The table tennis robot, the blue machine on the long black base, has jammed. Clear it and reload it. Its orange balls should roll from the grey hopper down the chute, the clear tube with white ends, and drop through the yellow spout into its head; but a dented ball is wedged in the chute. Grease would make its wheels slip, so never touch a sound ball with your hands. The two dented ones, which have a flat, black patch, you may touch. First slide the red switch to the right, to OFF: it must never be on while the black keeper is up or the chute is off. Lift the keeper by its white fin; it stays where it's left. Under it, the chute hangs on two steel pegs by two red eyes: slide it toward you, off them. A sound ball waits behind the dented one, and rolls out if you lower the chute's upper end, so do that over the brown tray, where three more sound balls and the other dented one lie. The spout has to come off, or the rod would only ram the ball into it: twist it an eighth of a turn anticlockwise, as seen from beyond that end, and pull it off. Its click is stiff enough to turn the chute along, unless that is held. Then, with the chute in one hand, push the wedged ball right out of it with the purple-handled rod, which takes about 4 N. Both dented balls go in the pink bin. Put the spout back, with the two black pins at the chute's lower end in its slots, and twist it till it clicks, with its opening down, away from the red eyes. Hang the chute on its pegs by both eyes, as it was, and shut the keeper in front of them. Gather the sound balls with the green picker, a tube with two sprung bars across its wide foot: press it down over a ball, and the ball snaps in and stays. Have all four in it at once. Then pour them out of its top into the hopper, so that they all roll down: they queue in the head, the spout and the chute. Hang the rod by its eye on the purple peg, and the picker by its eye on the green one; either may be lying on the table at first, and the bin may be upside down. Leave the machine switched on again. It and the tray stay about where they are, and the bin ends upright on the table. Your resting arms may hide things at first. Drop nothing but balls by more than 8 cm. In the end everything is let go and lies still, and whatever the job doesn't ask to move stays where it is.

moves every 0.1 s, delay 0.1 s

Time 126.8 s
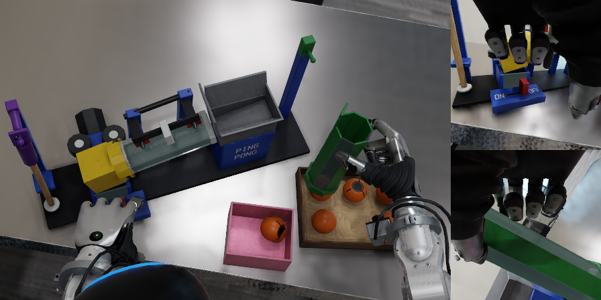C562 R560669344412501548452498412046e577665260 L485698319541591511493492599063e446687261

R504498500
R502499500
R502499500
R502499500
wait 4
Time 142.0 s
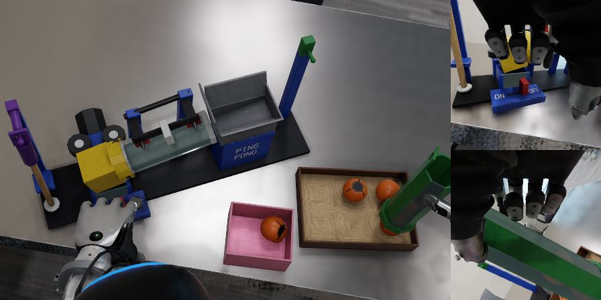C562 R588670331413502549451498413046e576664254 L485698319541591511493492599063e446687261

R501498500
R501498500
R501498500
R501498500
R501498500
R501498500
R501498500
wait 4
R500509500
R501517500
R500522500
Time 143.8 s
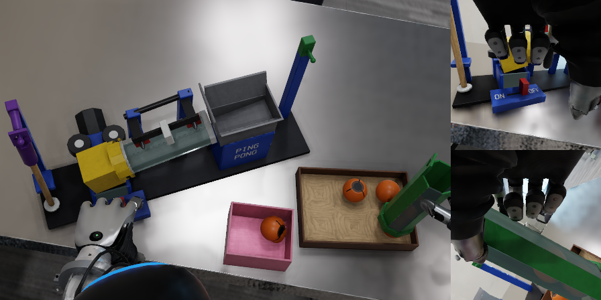C562 R589675331413502549451499413046e575667256 L485698319541591511493492599063e446687261

R498516499
R498515499
R498515499
R498518499
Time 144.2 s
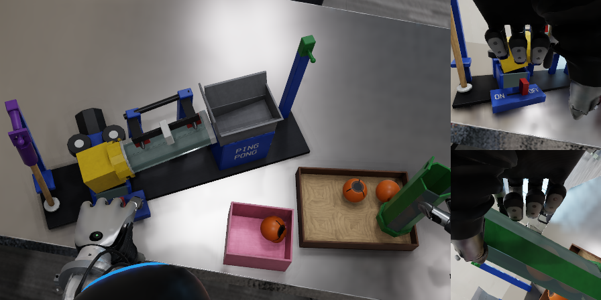C562 R589677331412501548452501412046e575668257 L485698319541591511493492599063e446687261

R498516498497500500490
R497512499
R496508499
R497507500
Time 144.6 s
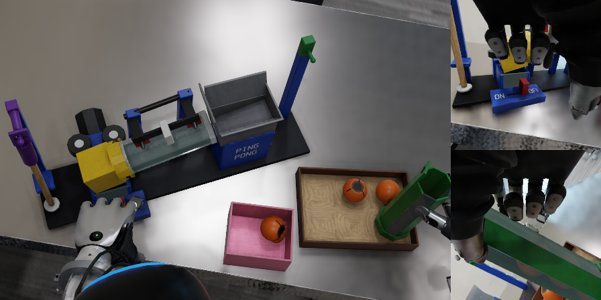C562 R589679330413502549451500413046e574669258 L485698319541591511493492599063e446687261

R497506500
R497506500
R497506500
R497506500
R497506500
R497506500
R497506500
R497506500
R497506500
R498504500
R499502501
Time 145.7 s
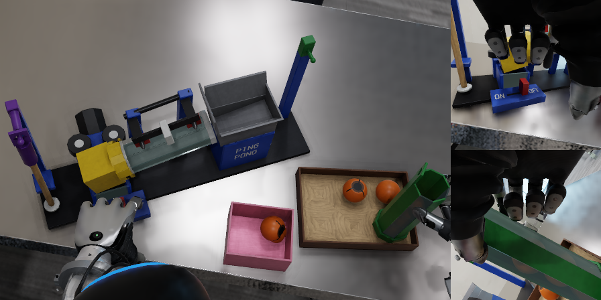C562 R589681330412503548452498412046e574670258 L485698319541591511493492599063e446687261

hold
hold
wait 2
R500482500
R500464500
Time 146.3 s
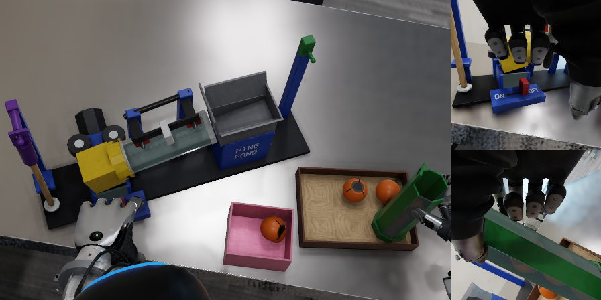C562 R589681330412504548452497412046e575668258 L485698319541591511493492599063e446687261

R499453508
R498454518
R500470524
R502484523
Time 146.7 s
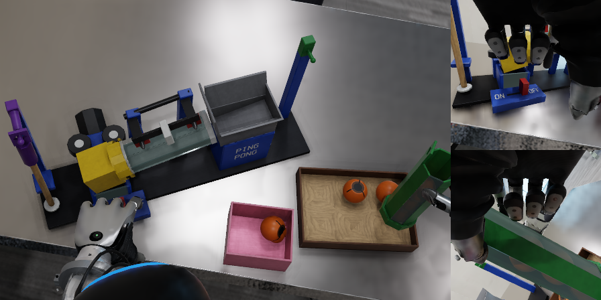C562 R588667335412504547453498412046e577663258 L485698319541591511493492599063e446687261

R503493520
R503498516
R502499512
R502502508
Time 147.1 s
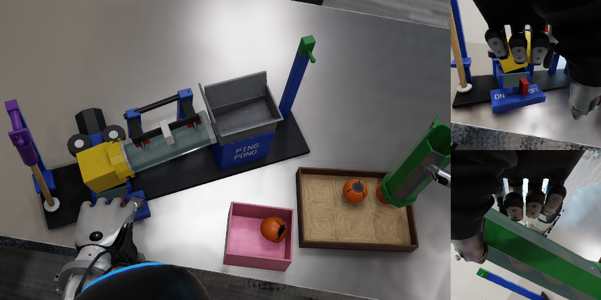C562 R589666341412502548452498412046e578662263 L485698319541591511493492599063e446687261

R501505506
R501506505
R500505505
R500505505
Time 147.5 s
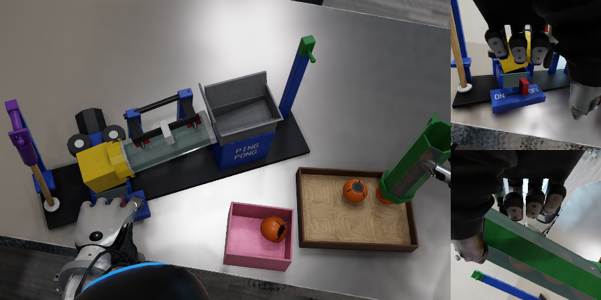C562 R589669343413502549451497413046e578663265 L485698319541591511493492599063e446687261

R500504503
R499501502
R499499501
R499498501
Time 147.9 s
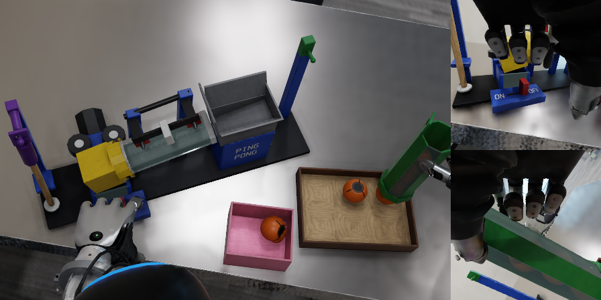C562 R589670343413503549451497413046e578664266 L485698319541591511493492599063e446687261

R499498501
R499498500
R499497500
R499498500
R499498501
R499497501
R499498500
R499498500
R498497500
R499497501
R499497501
